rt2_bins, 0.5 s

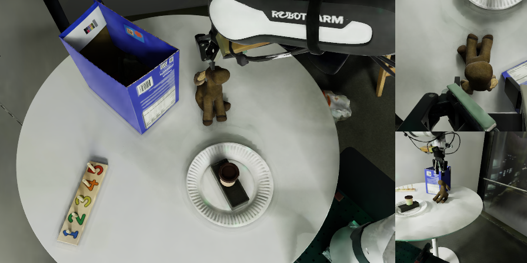R 530 28 228, 1 -1 -100, 34 94 0, 62. Camera 213 383 798, 34 -29 -89, -64 -77 1

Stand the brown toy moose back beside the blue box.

0 128 128 155 128 128 128 75
